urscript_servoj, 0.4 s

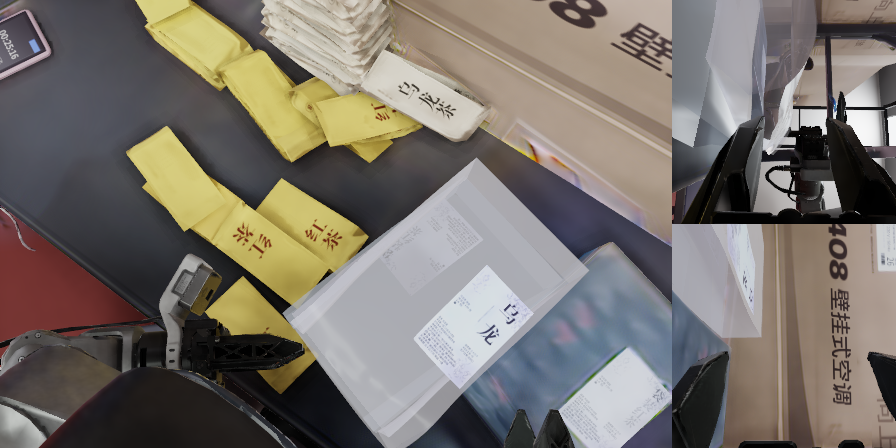R joints 45 -28 -23 -39 -53 -41 -7, 189 -149 158, 87 49 -1, 0 1 100, 82. L joints 48 19 16 -42 -105 59 -15, 121 52 117, 64 -77 -1, 0 -1 100, 34. Camera 103 -12 697, 23 17 -96, 59 -81 0
servoj([0.7769, -0.4826, -0.4026, -0.6724, -0.9261, -0.7097, -0.1197]) # right
rq_move(0) # right
servoj([0.8294, 0.3290, 0.2755, -0.7412, -1.8347, 1.0284, -0.2584]) # left
rq_move(148) # left

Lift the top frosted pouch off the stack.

servoj([0.6895, 0.2414, 0.1085, -0.7556, -1.8276, 0.9536, -0.0413]) # left
rq_move(255) # left
